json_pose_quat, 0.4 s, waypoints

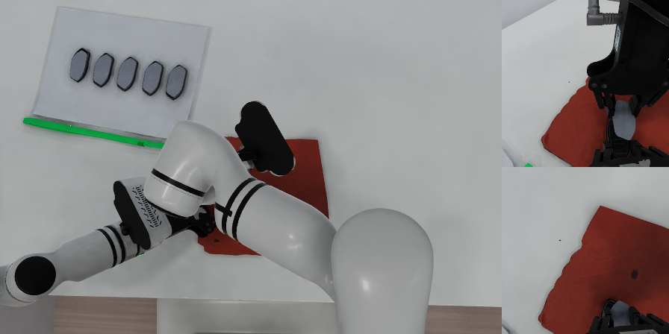R 316 -60 52, 1 -1 -100, -86 -51 0, 24. L 297 -19 21, 35 -58 -74, -86 -51 0, 29. Camera 282 -191 843, 9 14 -99, 3 -99 -14
{"right": {"position": [0.316, -0.060, 0.052], "rotation": [0.002, 0.870, -0.493, 0.005], "gripper": 0.024}, "left": {"position": [0.297, -0.019, 0.021], "rotation": [0.179, 0.810, -0.460, 0.317], "gripper": 0.029}}

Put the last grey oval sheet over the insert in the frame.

{"right": {"position": [0.314, -0.047, 0.050], "rotation": [0.000, 0.870, -0.494, 0.003], "gripper": 0.019}, "left": {"rotation": [0.179, 0.810, -0.459, 0.317], "gripper": 0.019}}
